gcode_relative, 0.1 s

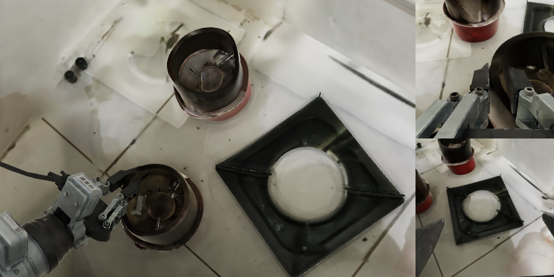R 246 -244 255, 65 41 -64, 54 -84 0, 101. L 313 99 106, 74 -40 -55, -47 -88 0, 15. Camera 182 -157 861, 25 21 -94, 22 -96 -16

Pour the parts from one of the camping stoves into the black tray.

T2 G91 G1 X-0.6 Y0.1 Z12.5 A0.0 B0.0 C0.0 S0.0
